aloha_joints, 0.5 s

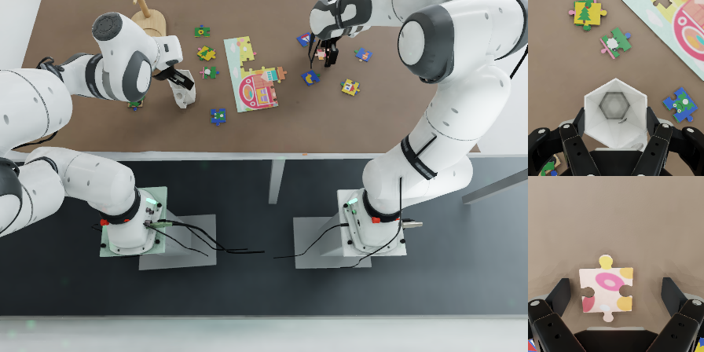R joints 6 14 8 -125 -2 139 101, 542 -267 -1, 1 0 -100, -100 -7 -1, 88. L joints -19 -36 -15 -167 -21 152 21, 357 226 94, 29 -19 -94, -55 -84 0, 75. Camera -250 -27 913, 33 -1 -94, 0 -100 1
[-0.324, -0.628, -0.255, -2.915, -0.364, 2.649, 0.373, 0.85, 0.102, 0.240, 0.132, -2.182, -0.033, 2.420, 1.768, 1.00]

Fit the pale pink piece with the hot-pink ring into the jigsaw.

[-0.301, -0.696, -0.262, -2.892, -0.345, 2.556, 0.351, 0.75, 0.104, 0.263, 0.129, -2.165, -0.044, 2.422, 1.770, 1.00]
